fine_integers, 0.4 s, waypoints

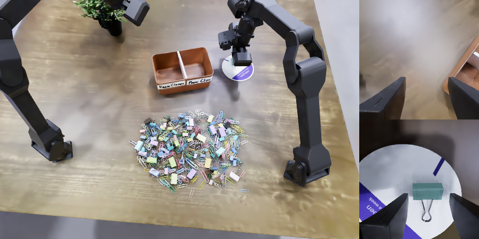R 437 -194 41, 1 1 -100, 99 11 1, 38. L 404 167 248, 43 -31 -85, -59 -81 0, 38. Camera -108 -23 678, 37 4 -93, 9 -100 0
43702,-19437,4055,20985,23367,201,3770,40392,16728,24757,27276,-8807,7815,3790

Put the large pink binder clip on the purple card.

36146,-19521,11687,18522,25060,855,3878,40384,16723,24740,27282,-8810,7787,3862
